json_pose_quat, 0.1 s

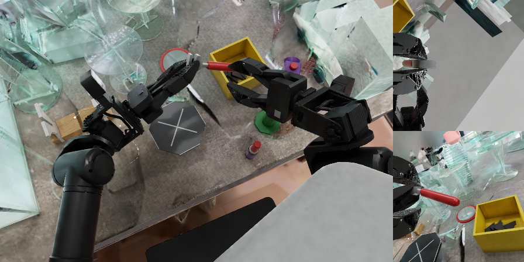R 433 -135 238, 79 40 -47, -58 22 -78, 37. L 493 -70 237, 23 -94 24, -78 -3 62, 14. Camera 171 56 836, 28 -12 -95, -38 -92 0
{"right": {"position": [0.433, -0.135, 0.238], "rotation": [0.491, -0.604, 0.608, -0.156], "gripper": 0.037}, "left": {"position": [0.493, -0.070, 0.237], "rotation": [0.669, 0.584, -0.192, 0.418], "gripper": 0.014}}

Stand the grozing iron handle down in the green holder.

{"right": {"position": [0.402, -0.147, 0.224], "rotation": [0.457, -0.694, 0.515, -0.212]}, "left": {"position": [0.468, -0.104, 0.247], "rotation": [0.612, 0.612, -0.307, 0.396], "gripper": 0.000}}
